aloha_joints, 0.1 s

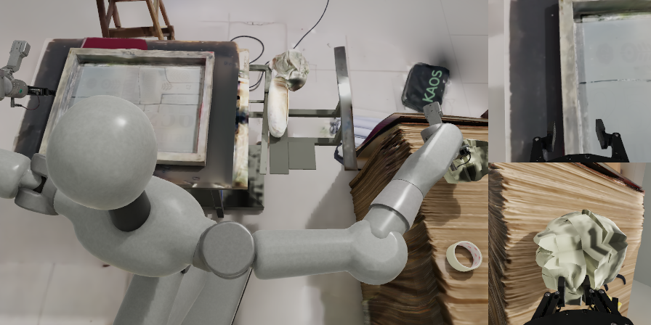R joints 96 67 -106 -49 20 37 40, 527 -713 228, 41 -48 -78, 40 -68 62, 22. L joints -16 114 55 -96 -114 25 -1, 322 611 145, 45 15 -88, 31 -95 0, 53. Camera -110 -293 1227, 37 14 -92, 36 -93 0
[-0.284, 1.994, 0.966, -1.675, -1.997, 0.428, -0.011, 0.75, 1.677, 1.162, -1.849, -0.855, 0.358, 0.638, 0.698, 0.31]

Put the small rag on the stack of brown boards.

[-0.284, 1.994, 0.966, -1.675, -1.997, 0.428, -0.011, 0.75, 1.575, 1.149, -1.835, -0.728, 0.414, 0.563, 0.675, 0.00]
